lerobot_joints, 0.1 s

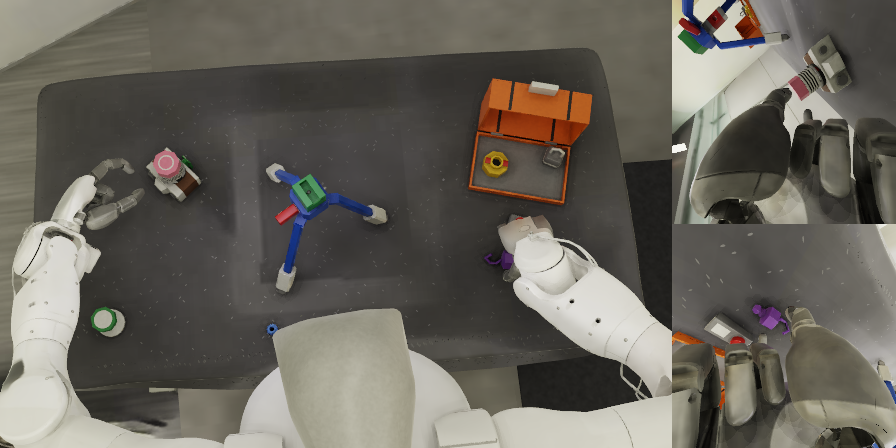R joints 68 -83 -4 116 -98 22 -31, 347 -336 45, -18 -12 -98, -97 20 15, 51, tips -53 -67 198, -49 -126 197, -23 -77 97, -4 -81 91, 15 -88 82. L joints 53 -59 17 55 -51 8 25, 549 362 105, 27 -84 -47, 91 39 -16, 38, tips -46 75 198, -45 123 198, -21 75 100, -1 76 94, 18 83 84. Camera 75 26 1538, 24 -2 -97, -10 -100 0
{"right_j1.pos": 67.9, "right_j2.pos": -83.1, "right_j3.pos": -4.4, "right_j4.pos": 116.3, "right_j5.pos": -97.9, "right_j6.pos": 22.3, "right_j7.pos": -31.4, "right_grip.pos": 54, "right_thumb_x.pos": -53.0, "right_thumb_y.pos": -67.0, "right_thumb_z.pos": 198.4, "right_index_x.pos": -49.5, "right_index_y.pos": -126.2, "right_index_z.pos": 197.3, "right_middle_x.pos": -23.1, "right_middle_y.pos": -77.5, "right_middle_z.pos": 96.9, "right_ring_x.pos": -3.6, "right_ring_y.pos": -80.6, "right_ring_z.pos": 90.8, "right_little_x.pos": 15.4, "right_little_y.pos": -87.6, "right_little_z.pos": 81.9, "left_j1.pos": 53.0, "left_j2.pos": -58.7, "left_j3.pos": 16.8, "left_j4.pos": 55.5, "left_j5.pos": -51.5, "left_j6.pos": 8.2, "left_j7.pos": 24.7, "left_grip.pos": 38, "left_thumb_x.pos": -45.9, "left_thumb_y.pos": 74.5, "left_thumb_z.pos": 198.2, "left_index_x.pos": -44.9, "left_index_y.pos": 122.7, "left_index_z.pos": 198.1, "left_middle_x.pos": -20.5, "left_middle_y.pos": 75.3, "left_middle_z.pos": 100.4, "left_ring_x.pos": -1.0, "left_ring_y.pos": 76.0, "left_ring_z.pos": 94.3, "left_little_x.pos": 18.2, "left_little_y.pos": 82.8, "left_little_z.pos": 84.4}

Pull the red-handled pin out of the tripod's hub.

{"right_j1.pos": 69.1, "right_j2.pos": -83.9, "right_j3.pos": -3.4, "right_j4.pos": 117.6, "right_j5.pos": -96.7, "right_j6.pos": 24.2, "right_j7.pos": -31.9, "right_grip.pos": 56, "right_thumb_x.pos": -52.9, "right_thumb_y.pos": -67.2, "right_thumb_z.pos": 198.4, "right_index_x.pos": -49.4, "right_index_y.pos": -126.0, "right_index_z.pos": 197.3, "right_middle_x.pos": -23.1, "right_middle_y.pos": -77.5, "right_middle_z.pos": 96.9, "right_ring_x.pos": -3.6, "right_ring_y.pos": -80.6, "right_ring_z.pos": 90.8, "right_little_x.pos": 15.4, "right_little_y.pos": -87.6, "right_little_z.pos": 81.9, "left_j1.pos": 53.9, "left_j2.pos": -60.9, "left_j3.pos": 16.8, "left_j4.pos": 59.0, "left_j5.pos": -49.4, "left_j6.pos": 12.5, "left_j7.pos": 20.7, "left_grip.pos": 40, "left_thumb_x.pos": -45.9, "left_thumb_y.pos": 74.5, "left_thumb_z.pos": 198.2, "left_index_x.pos": -44.9, "left_index_y.pos": 122.7, "left_index_z.pos": 198.1, "left_middle_x.pos": -20.6, "left_middle_y.pos": 75.3, "left_middle_z.pos": 100.4, "left_ring_x.pos": -1.0, "left_ring_y.pos": 76.1, "left_ring_z.pos": 94.3, "left_little_x.pos": 18.2, "left_little_y.pos": 82.8, "left_little_z.pos": 84.4}
